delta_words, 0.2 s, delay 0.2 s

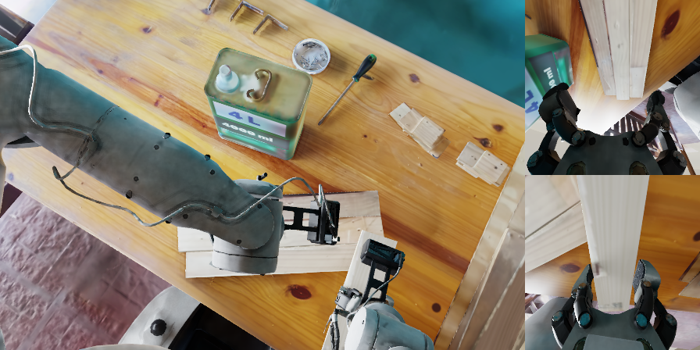R 192 829 -29, 9 97 24, 93 0 -37, 74. L 2 719 102, 8 98 15, -9 16 -98, 120. Camera 878, 0 97 26, 100 0 0

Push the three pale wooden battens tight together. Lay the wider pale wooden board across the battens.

R left 24 up 1 away 22 ccw 5 close 21 L left 23 up 54 away 33 tipnear 1 cw 3 tipleft 1 open 1
